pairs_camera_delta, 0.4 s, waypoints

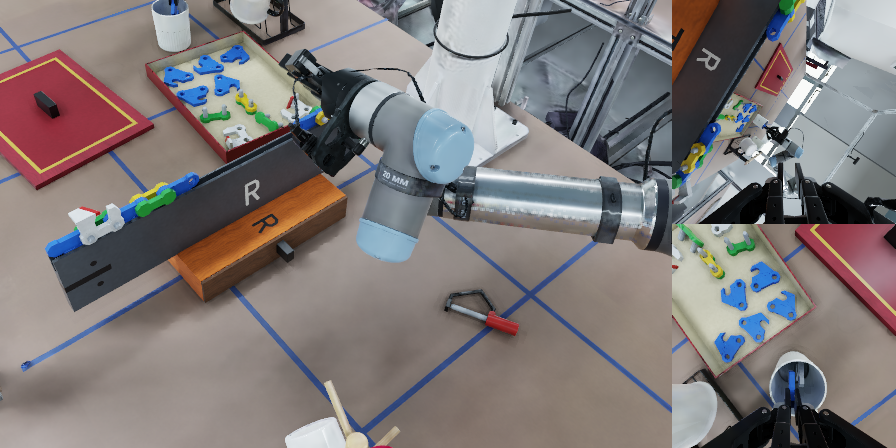R -370 -514 1473, -7 66 75, -100 -4 -6, 8. L -63 -227 938, -61 -47 64, -50 -40 -77, 19. Camera 904, 7 -66 -75

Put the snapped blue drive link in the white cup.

R: position x=+0 y=+4 z=+3 grip=-8 | L: position x=+0 y=+0 z=+0
